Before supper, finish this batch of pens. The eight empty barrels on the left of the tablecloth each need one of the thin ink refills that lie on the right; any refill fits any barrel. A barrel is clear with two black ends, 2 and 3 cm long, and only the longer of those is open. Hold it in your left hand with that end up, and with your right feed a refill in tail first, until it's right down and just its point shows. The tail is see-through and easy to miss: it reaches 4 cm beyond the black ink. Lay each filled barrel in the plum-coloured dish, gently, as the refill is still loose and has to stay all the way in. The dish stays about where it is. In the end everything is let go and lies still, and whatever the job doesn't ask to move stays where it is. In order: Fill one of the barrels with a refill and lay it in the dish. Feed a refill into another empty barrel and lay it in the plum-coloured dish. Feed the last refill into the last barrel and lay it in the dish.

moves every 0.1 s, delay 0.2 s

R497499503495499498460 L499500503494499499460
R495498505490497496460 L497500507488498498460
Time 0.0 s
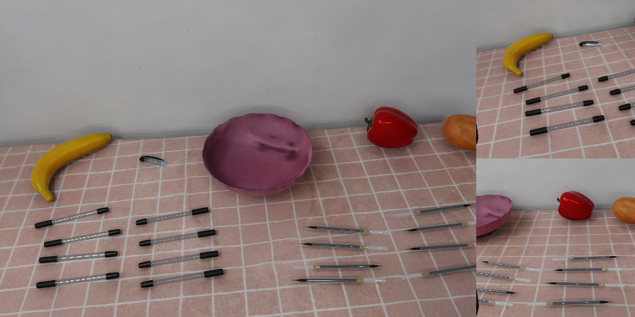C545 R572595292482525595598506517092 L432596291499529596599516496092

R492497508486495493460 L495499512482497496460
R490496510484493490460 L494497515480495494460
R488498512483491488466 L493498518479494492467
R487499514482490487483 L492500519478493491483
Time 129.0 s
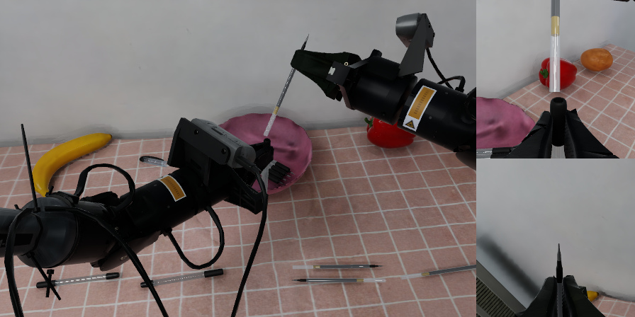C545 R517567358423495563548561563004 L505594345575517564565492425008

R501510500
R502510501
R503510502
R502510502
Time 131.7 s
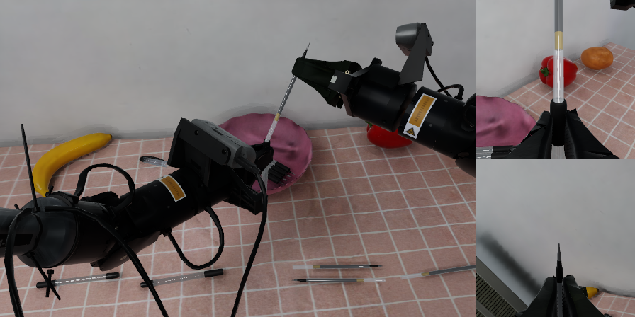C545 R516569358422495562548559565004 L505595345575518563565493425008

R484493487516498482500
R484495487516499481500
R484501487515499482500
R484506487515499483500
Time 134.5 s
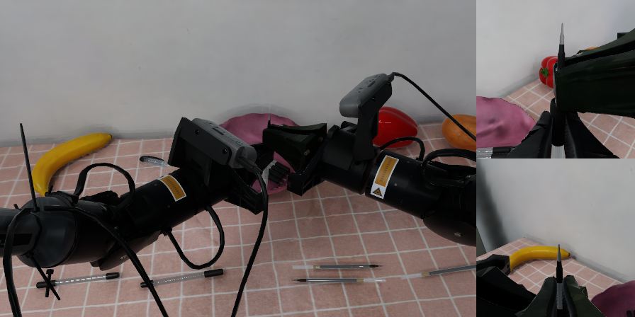C545 R506586346419506558558516580004 L505594345575518563565493425008

R500497501
R500498501
R500498500
R499498500
R499498500
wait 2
R500499500500500501514
R500499501500500501514
R500499500500500500508
L499502500
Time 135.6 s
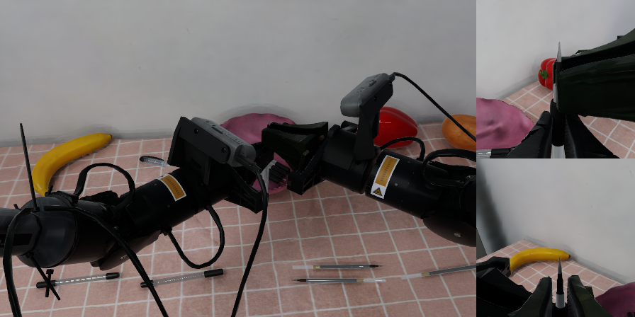C545 R506586346419504558558518579017 L505594345575517564565491425008

L499502500
L500502500
R505500497 L500502500
R510500493
R516501489496504498500 L500502499
R521500488491507498500
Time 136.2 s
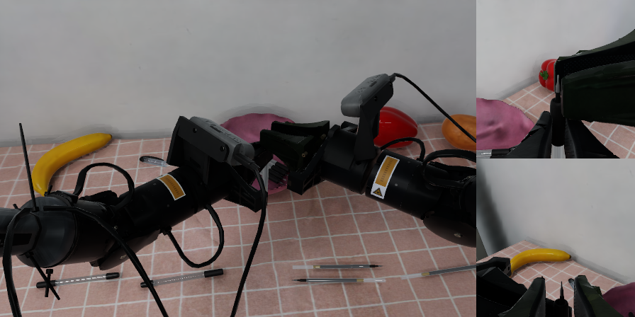C545 R507586346419505558558518579017 L505594346575517564566491425009

R524503489486511497500 L499504500502499506500
R526508492482514497500 L499505500504498510500
R527512493479516497500 L498505501506498516500
R528514492479516498500 L500502501508498519500
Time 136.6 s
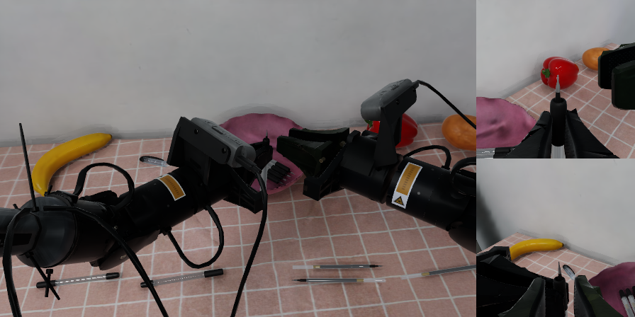C545 R514586342425514565566526570017 L504596346574520565566497425009

R529515491479516498500 L501500502509499521500
R530516491479516499500 L501499503509499522500
R530518491479517499500 L501499503508500523500
R531519490480517500500 L500500504507500523500
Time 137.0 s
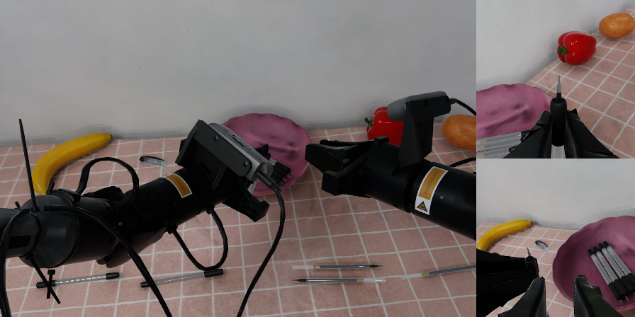C545 R523589339438531572578538550017 L503598347566532568565520427009

R531519490480517500500 L501501504506501523500
R532519490480518501500 L501502505505502522500
R532519490480518501500 L501503505504503522500
R532520490480518501500 L501504506504503523500
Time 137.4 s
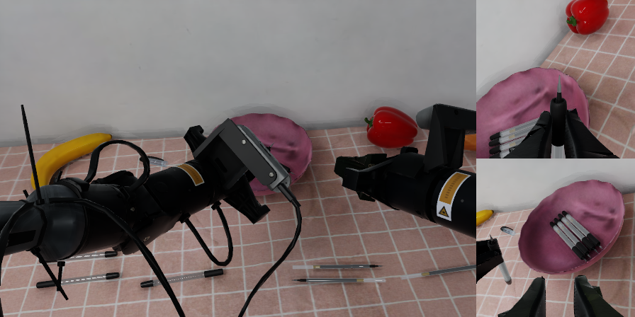C545 R533594337452546575585547525017 L502600349557545569555542428009

R531520490481518501500 L502506506502504523500
R532519491481519501500 L502510506501505524500
R532517493482519501500 L502514506498506523500
R531515494483519502500 L502515506498508524500
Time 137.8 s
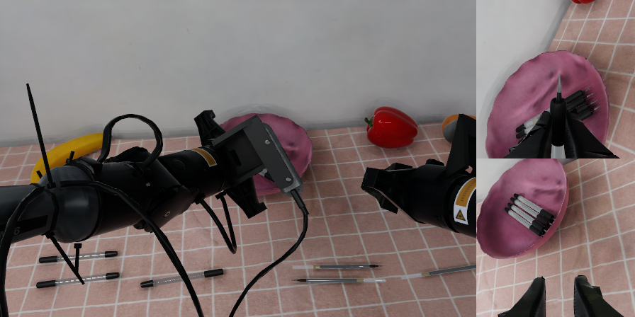C545 R542601333466562571586551497017 L502601352547555569539557428009

R530514494483520502500 L502516506497509523500
R529514494483520502500 L503516506495510523500
R529514494483520502500 L503516506494510521500
R528515494483519502500 L503516505493511521500
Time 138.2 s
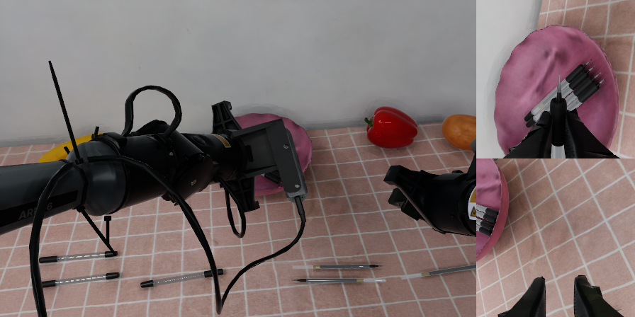C545 R551606331479574564581549469017 L501605355536568564515563424009

R527517493482519502500 L503516505492513520500
R526517493482519502500 L503517505491514519500
R525517493482520502500 L502517505490515518500
R525516493482520502500 L501518506490515517500
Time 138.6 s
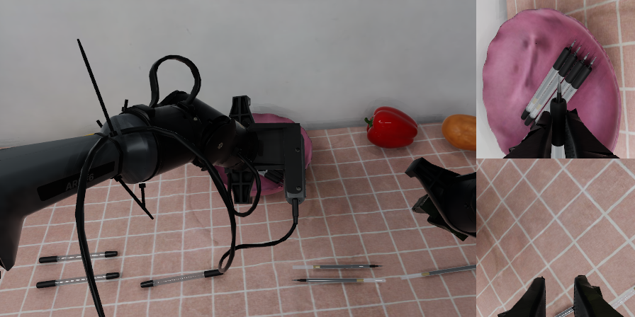C545 R558610329489584552570544444017 L502610358527580554489558419009

R524516493482520502500 L500518506490516515500
R524516492482520502500 L499519506489517514500
R523516491482520502500 L500520506489519512500
R523516491482520502500 L500521506488520511500
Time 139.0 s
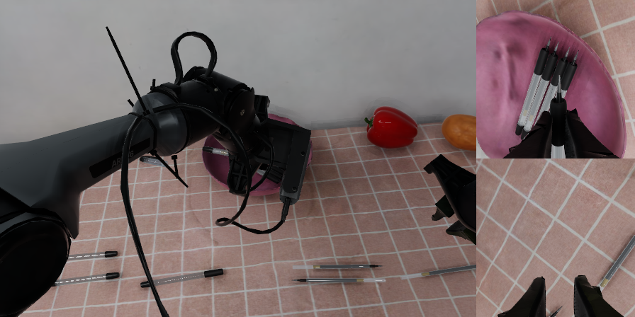C545 R566615328497593536552532421017 L503616362520590539462544419009

R523517491482519502500 L500524506488520509500
R522516491483518502500 L500525505489519507500
R516512492486513502500 L500520501492514504500
R514510492488512501500 L500517499494510503500
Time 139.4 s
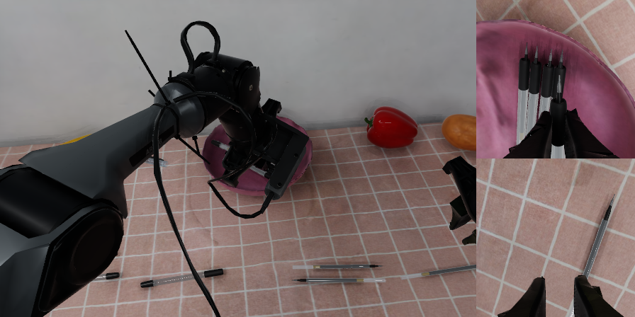C545 R572620327500598521536520409017 L503622366518595526443532425009

R513510493489511501500 L501513498495506501500
R513510494489510501500 L501511498496504501500
R512509494490509501500 L501510498496502500500
R508506494493506501500 L500507498497501500500
